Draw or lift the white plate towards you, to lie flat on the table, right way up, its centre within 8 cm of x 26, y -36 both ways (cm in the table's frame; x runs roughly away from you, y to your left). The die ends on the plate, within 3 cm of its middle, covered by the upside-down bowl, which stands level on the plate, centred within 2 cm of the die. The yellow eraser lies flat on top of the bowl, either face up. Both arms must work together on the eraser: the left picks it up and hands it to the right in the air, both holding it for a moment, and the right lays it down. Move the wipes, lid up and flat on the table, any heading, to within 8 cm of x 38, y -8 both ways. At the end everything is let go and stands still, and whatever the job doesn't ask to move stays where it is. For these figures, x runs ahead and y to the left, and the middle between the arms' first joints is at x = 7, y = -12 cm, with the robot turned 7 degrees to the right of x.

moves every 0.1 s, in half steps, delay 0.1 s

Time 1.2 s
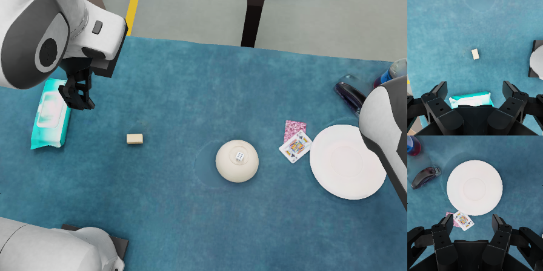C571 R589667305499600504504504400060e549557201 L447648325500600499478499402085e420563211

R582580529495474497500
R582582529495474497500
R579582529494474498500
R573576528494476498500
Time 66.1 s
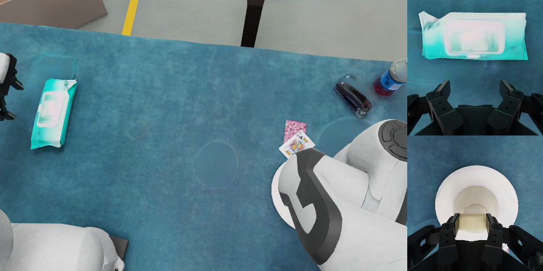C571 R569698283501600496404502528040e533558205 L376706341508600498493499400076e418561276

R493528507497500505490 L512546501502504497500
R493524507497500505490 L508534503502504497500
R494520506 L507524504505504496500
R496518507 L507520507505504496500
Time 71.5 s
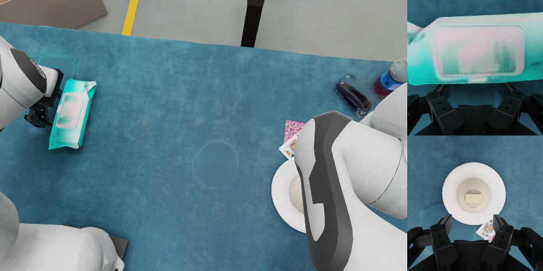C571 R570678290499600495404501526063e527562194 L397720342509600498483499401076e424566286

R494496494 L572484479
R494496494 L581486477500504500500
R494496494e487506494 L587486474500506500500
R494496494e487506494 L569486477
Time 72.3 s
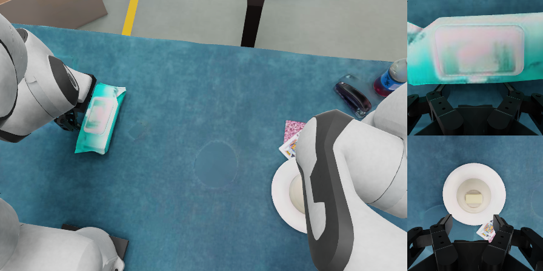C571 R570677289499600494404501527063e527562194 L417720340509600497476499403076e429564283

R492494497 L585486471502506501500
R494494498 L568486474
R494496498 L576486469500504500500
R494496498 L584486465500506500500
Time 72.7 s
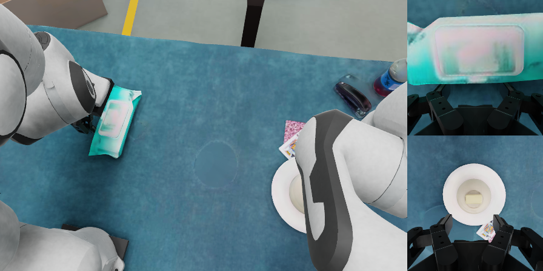C571 R570677289499600494404501527063e527562194 L428720338509600497472499404076e432563281

R492496497 L566486470
R492496497 L576486467501504498500
R492496497 L581486466501504498500
R492496497 L566486470
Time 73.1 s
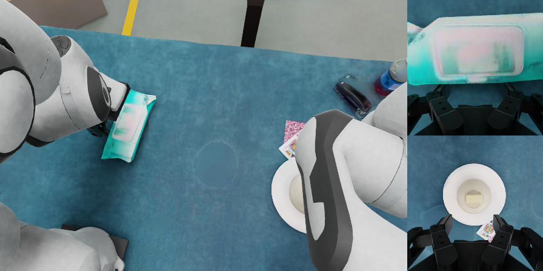C571 R570677289499600494404501527063e527562194 L437720335509600496468499405076e435562279

R492496497 L574486466500502500500
R493496500 L581486463502504501500
R494496501 L566486467
R494498501 L573486463502504501500
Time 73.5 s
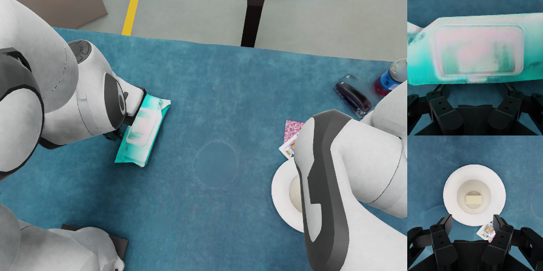C571 R570677289500600494404501526063e526563193 L447720332509600496465499406076e438562278

R494500501 L577486461
R494502501 L561486467
R494502501 L569486462500502500500
R494502501 L576486459500504500500
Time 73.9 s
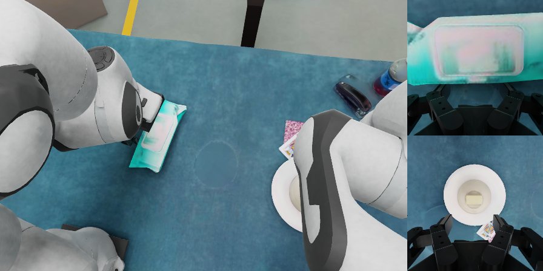C571 R570677289500600494404502526063e526563193 L458720329509600496463499407076e441562277

R494502501e489502505 L560486465
R494502501e488502504 L562486465503502499500
R497502501 L562486465503502499500
L551486467
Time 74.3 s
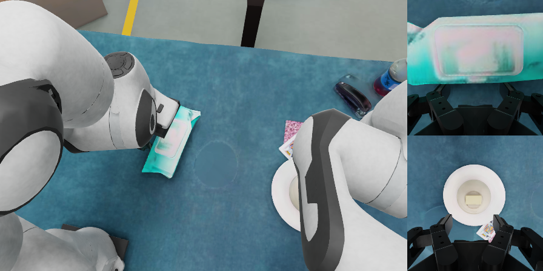C571 R569677289500600494404502527063e525563193 L467720326509600495460499408076e444562275

R496500502 L543486469
R494500501 L519480479
R493500503 L501474488
R493500503 L481450497
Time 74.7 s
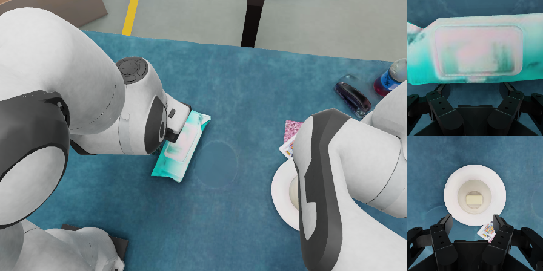C571 R570677289500600494404502527063e524563194 L473719323509600496459500409076e445562274

R493500503 L468426500
R493500503 L468402498
R494500501 L474390492
R496500502 L481394485
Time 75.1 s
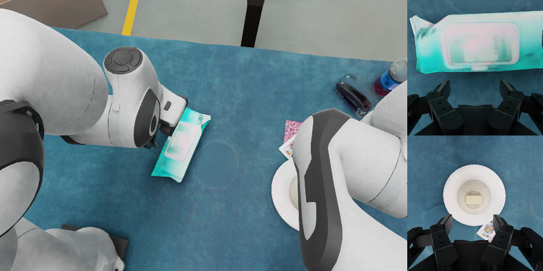C571 R569677289500600494404501527063e524563194 L470712326509600496459500409076e440559268

L483424482
L483438479
L482452480
L481458482
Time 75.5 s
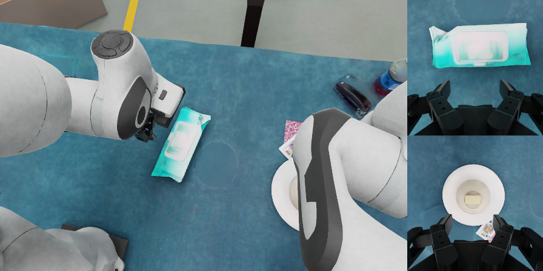C571 R569677289499600494404501527063e524563193 L471701326511599497459501409076e433556256

L481460485
L483464486
L483466486
L483468486
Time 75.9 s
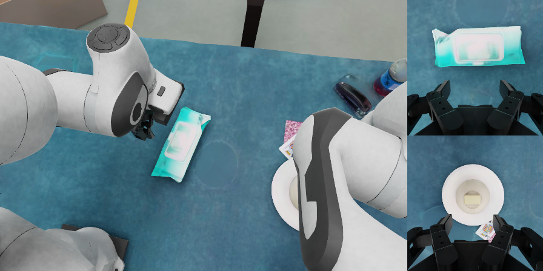C571 R569677289499600494404500527063e524563193 L470696326511599496459501409076e430555251

Re489502505 L483470486
Re489502505 L483470486
L485474487
L485480487
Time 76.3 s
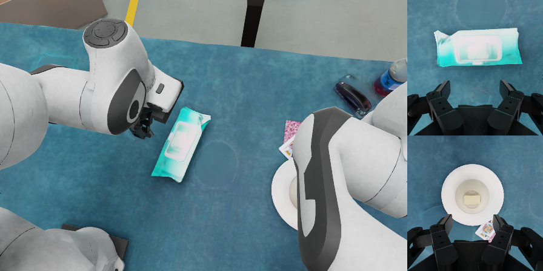C571 R569677289498600494404500527063e523563194 L470693325511599496459501409076e429555248

L483486489498500506500
L483490489498500506500
L483492489498498506500
L484490492501498506500
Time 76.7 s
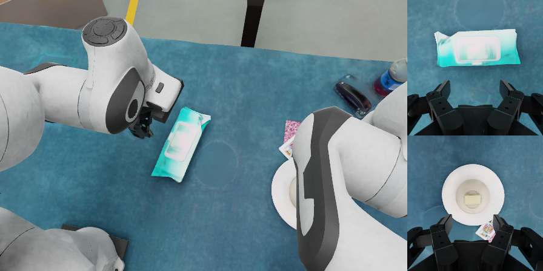C571 R569677289499600494404500527063e523564194 L470692325511599496459501409076e428555247

L484490492
L484490492
L484490492
L484490492
L485492490
L491494489
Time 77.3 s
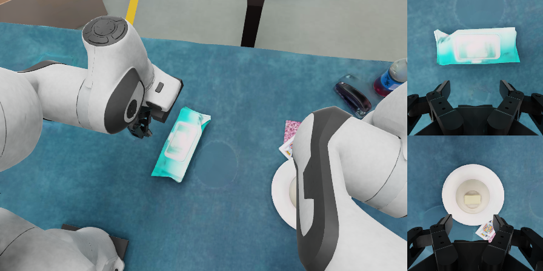C571 R569677289499600494404500527063e523564194 L469692325510599496459500409076e427555246

L494498491
L496500492
L496502495
L498502496
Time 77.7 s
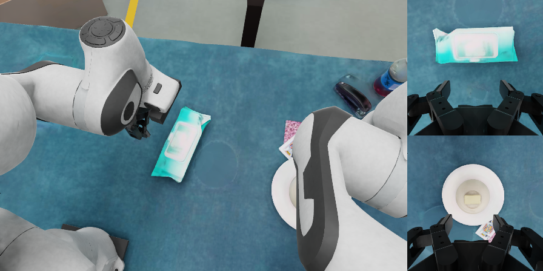C571 R569677289499600494404500527063e523564194 L469691324509600497460501409076e427555244

L498502496
hold
hold
hold
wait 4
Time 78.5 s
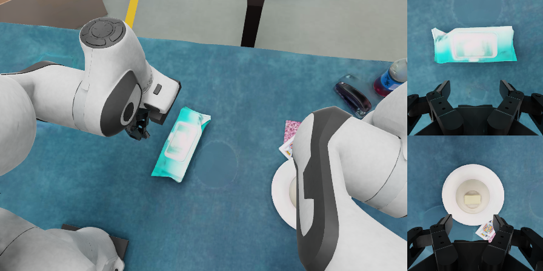C571 R569677289499600494404500527063e523564194 L468691324509600496460500408076e427555244

hold
hold
hold
hold
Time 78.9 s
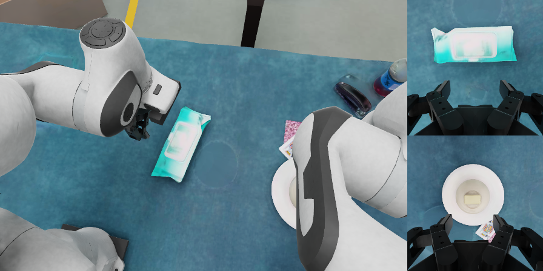C571 R569677289499600494404500527063e523564194 L468691324509600496460500408076e426555244

hold
hold
hold
hold
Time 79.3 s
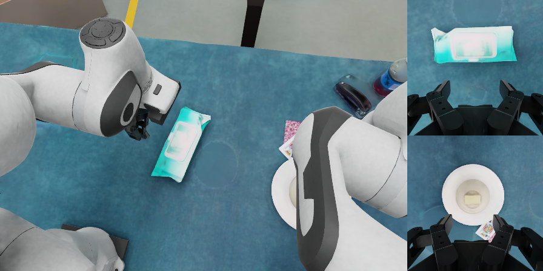C571 R569677289499600494404500527063e523564194 L468691324509600496460500408076e426555244

hold
hold
hold
hold
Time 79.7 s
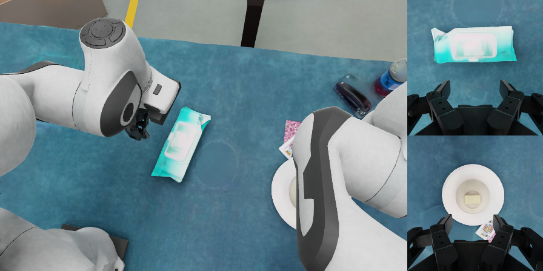C571 R569677289499600494404500527063e523564194 L468691324509600496460500408076e426555244

done
